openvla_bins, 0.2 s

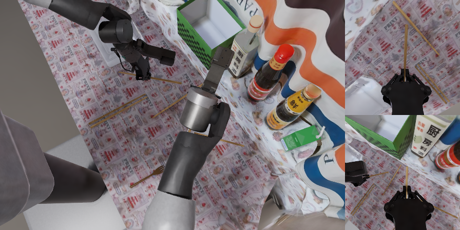R 97 -67 773, 19 -23 96, 92 38 -9, 5. L -88 -140 961, 26 34 90, -19 93 -30, 5. Camera 940, 1 -31 -95

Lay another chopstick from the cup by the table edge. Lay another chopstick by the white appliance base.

103 139 132 109 118 135 0 113 126 123 127 144 176 0
